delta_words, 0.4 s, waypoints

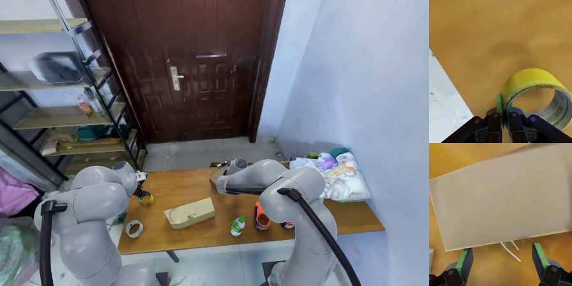R 69 1044 634, -18 96 22, 83 3 55, 83. L -506 1056 548, 0 100 -1, 97 0 -25, 6. Camera 1118, -1 71 70, 100 1 0

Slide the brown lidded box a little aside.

R left 18 down 10 away 28 cw 8 tipright 2 open 1 L left 28 up 2 near 49 tipaway 1 cw 1 close 6
